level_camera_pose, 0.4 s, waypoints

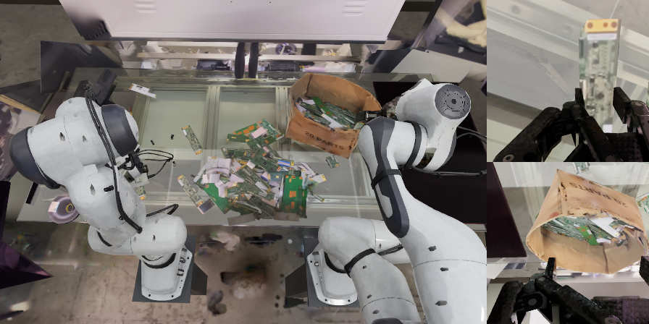R 402 731 520, 1 87 49, -100 0 2, 88. L -434 1115 477, 0 100 0, -93 0 -37, 37. Camera 1129, 0 89 46, 100 0 0
R601683380501587549400500502088 L391779369500600500407500463037

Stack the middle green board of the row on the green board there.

L391776369500600500407500463000
